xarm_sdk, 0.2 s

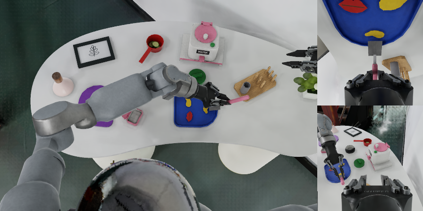R 560 -415 245, 36 69 -62, 89 -46 0, 35. L 478 -256 67, 2 -82 -58, 100 2 0, 14. Camera 2 -20 1143, 39 2 -92, 4 -100 0
right.set_servo_cartesian([559.9, -414.5, 244.7, 179.7, -51.5, 62.7])
right.set_gripper_position(294)
left.set_servo_cartesian([477.8, -255.7, 66.7, 179.6, 54.7, 90.8])
left.set_gripper_position(115)

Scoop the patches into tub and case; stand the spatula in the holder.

right.set_servo_cartesian([561.6, -419.6, 242.5, 179.9, -50.4, 61.6])
right.set_gripper_position(300)
left.set_servo_cartesian([478.1, -258.1, 63.5, 179.7, 54.2, 90.9])
left.set_gripper_position(0)
